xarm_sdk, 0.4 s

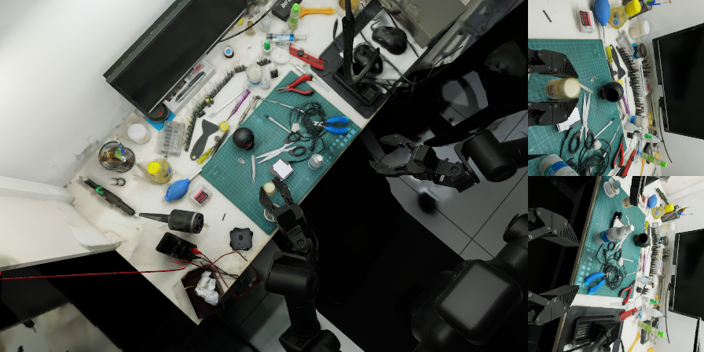R 391 -222 135, 72 20 -66, 26 -96 0, 69. L 565 69 103, 75 -25 -62, -31 -95 0, 35. Camera 513 160 1434, 7 -8 -99, -75 -66 0
right.set_servo_cartesian([391.2, -222.4, 134.6, 179.9, -48.3, 15.3])
right.set_gripper_position(546)
left.set_servo_cartesian([564.5, 69.3, 103.4, 179.7, -51.9, -17.8])
left.set_gripper_position(272)

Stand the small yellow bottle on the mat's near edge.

right.set_servo_cartesian([391.2, -222.4, 134.7, 180.0, -48.5, 15.3])
right.set_gripper_position(551)
left.set_servo_cartesian([523.7, 26.8, 95.5, 180.1, -52.0, -22.9])
left.set_gripper_position(2)
